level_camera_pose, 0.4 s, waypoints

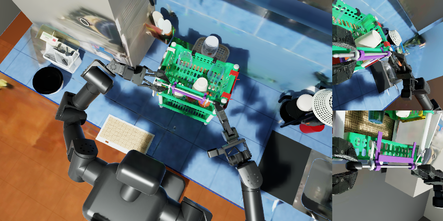R 228 944 289, -39 -17 91, -10 -97 -23, 20. L 8 939 383, 92 33 -22, -36 44 -82, 23. Camera 1435, 0 96 27, 100 0 0
R557736322461483591490403477020 L502735346592533478464544418023

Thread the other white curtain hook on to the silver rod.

R557736322462483591490403477000 L502735346592532478464544418038
